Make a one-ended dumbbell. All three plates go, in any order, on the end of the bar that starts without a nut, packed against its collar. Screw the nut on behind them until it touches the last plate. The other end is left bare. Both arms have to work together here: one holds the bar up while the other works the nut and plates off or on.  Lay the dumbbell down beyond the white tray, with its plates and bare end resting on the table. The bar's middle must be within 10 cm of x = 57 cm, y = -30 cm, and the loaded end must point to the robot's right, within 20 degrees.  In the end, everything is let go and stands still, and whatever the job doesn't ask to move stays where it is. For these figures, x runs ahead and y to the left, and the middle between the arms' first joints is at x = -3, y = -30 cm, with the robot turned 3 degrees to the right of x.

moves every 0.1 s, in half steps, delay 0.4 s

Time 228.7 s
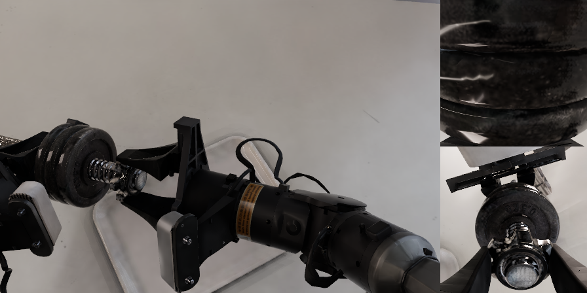C561 R474619306410523536510430571046 L448628321540532586509592461023

R500496498365532556490 L515438508522504481490
R500496498365532556490 L515438508522504481490
R500496498365532556490 L515436508522504481490
R500496498365532556490 L515436508522504481490
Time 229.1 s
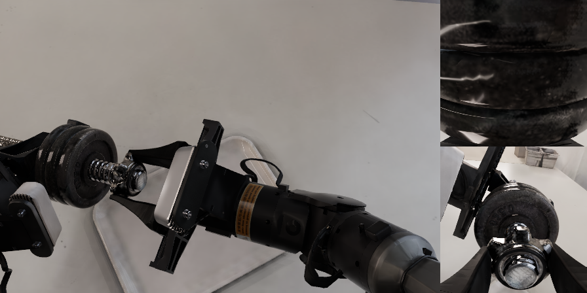C561 R474619306410524537538502592046 L448629321540533585508592461023

R500494498365532556490 L515436508522504481490
R500494498365532556490 L513436511524502481490
R500494498410522538524 L513436511524502481490
R500494498456510519524 L513436511524504481490
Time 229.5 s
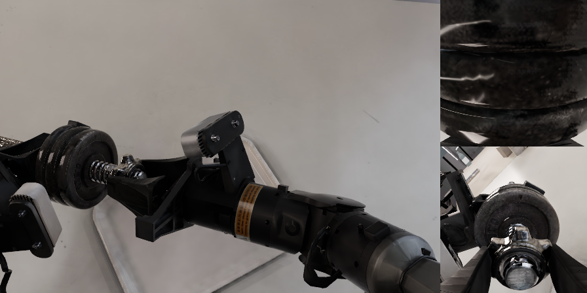C561 R474620306410524537542574553046 L448629321541533585508592461023

R500494496489502505515 L513436509524504483490
R500494496 L515436508524504481490
R500494496 L517436508522504481490
R500494496 L515436508522504481490
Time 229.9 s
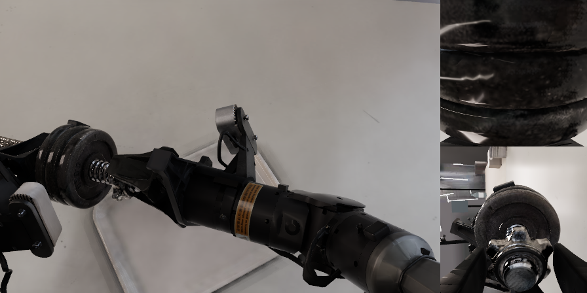C561 R474620306410525537525597496067 L448629321540533585509592461023

R500494496 L513438509522504481490
R500494496 L513438509522504481490
R500496496 L515436508522504481490
R500498496 L515436508522504481490
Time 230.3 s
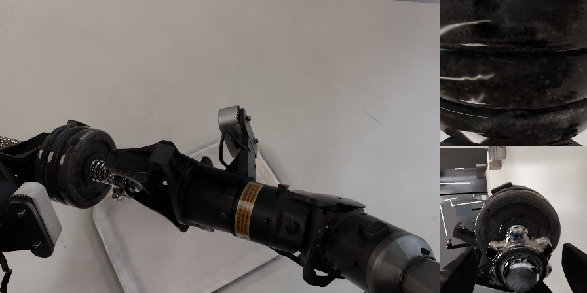C561 R474620306410525537524597494068 L448629321540533585509592461023

L515438508522504481490
L515438508522504481490
L515436508522504481490
L515436508522504481490
L513438509522504481490
